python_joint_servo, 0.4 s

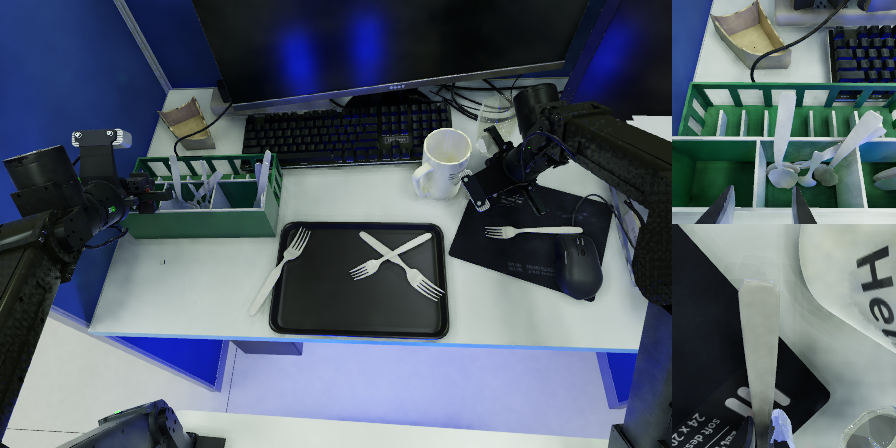R joints 10 123 94 -40 -7 -110, 480 -203 34, 28 17 -94, 81 49 33, 7. L joints 20 69 52 -20 15 10, 363 386 192, 78 2 -63, 3 -100 2, 28. Camera -2 3 723, 49 11 -87, 7 -99 -9
right.servo_j([0.168, 2.152, 1.639, -0.699, -0.127, -1.921])
right.gripper.move(0.007)
left.servo_j([0.357, 1.200, 0.904, -0.352, 0.259, 0.182])
left.gripper.move(0.028)

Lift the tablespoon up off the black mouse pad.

right.servo_j([0.168, 2.102, 1.656, -0.744, -0.130, -1.920])
right.gripper.move(0.000)
